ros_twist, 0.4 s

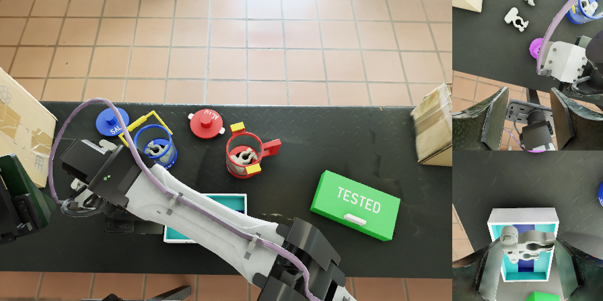R 218 173 92, 1 19 -98, 100 -1 1, 61. L 183 320 271, 57 10 -82, 26 -96 6, 51. Camera 102 30 702, 38 1 -93, 1 -100 0

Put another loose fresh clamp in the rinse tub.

right_twist: {linear: {x: -0.012, y: -0.010, z: -0.024}, angular: {x: -0.02, y: 0.02, z: 0.00}}
right_gripper: {position: 0.020}
left_twist: {linear: {x: 0.002, y: -0.003, z: -0.001}, angular: {x: -0.02, y: 0.01, z: 0.00}}
left_gripper: {position: 0.051}
